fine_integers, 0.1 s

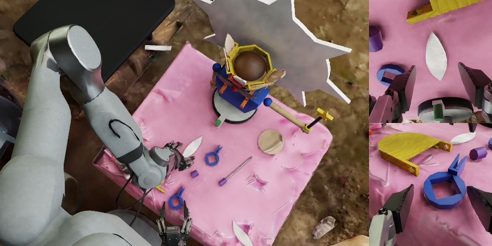R 191 69 9, 71 61 -36, 67 -74 7, 64. L 346 142 36, 50 -7 -86, 14 99 0, 49. Camera 158 -1 1275, 20 16 -97, 64 -77 0
19077,6942,887,-21612,-8882,-15202,6447,34619,14229,3611,1798,26099,-505,4902

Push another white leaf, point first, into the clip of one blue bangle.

19203,6776,796,-21645,-8896,-15191,6098,34623,14234,3613,1793,26107,-517,4934
